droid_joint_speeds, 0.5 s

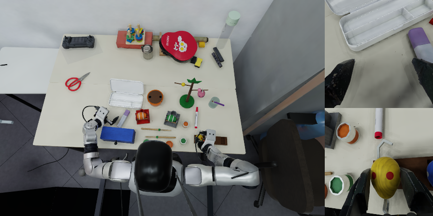R joints -14 -108 67 -43 105 -17 -11, 195 -210 31, 59 24 -77, -1 -95 -31, 40. L joints -5 54 13 9 -21 24 -51, 312 299 36, 71 -40 -58, -53 -84 -7, 83. Camera -5 -18 1004, 35 2 -94, 6 -100 0

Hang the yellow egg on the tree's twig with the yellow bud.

[-0.02, -0.09, -0.02, -0.04, 0.06, 0.02, 0.04, 1.00, 0.00, 0.00, 0.00, 0.00, 0.00, 0.00, 0.00, 0.00]
